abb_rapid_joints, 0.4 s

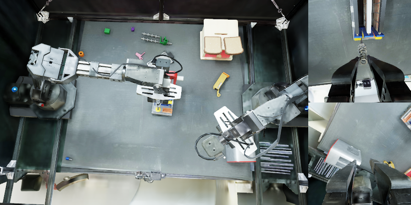R joints 34 -14 12 0 87 1, -172 -224 258, -5 7 -100, 82 57 0, 24. L joints -4 24 -20 1 86 -90, -38 0 173, 1 -1 -100, -10 -100 1, 14. Camera -277 1 1035, 26 2 -97, 4 -100 -1
T_ROB_R: MoveAbsJ [33.8,-14.5,11.6,0.3,86.6,0.5], vmax, fine, tool0;
T_ROB_R: g_MoveTo 23.6;
T_ROB_L: MoveAbsJ [-3.8,23.9,-20.3,0.7,85.9,-89.6], vmax, fine, tool0;
T_ROB_L: g_MoveTo 13.9;

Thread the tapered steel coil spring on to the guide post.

T_ROB_L: MoveAbsJ [-3.7,24.5,-19.8,0.7,85.3,-89.5], vmax, fine, tool0;
T_ROB_L: g_MoveTo 0.0;
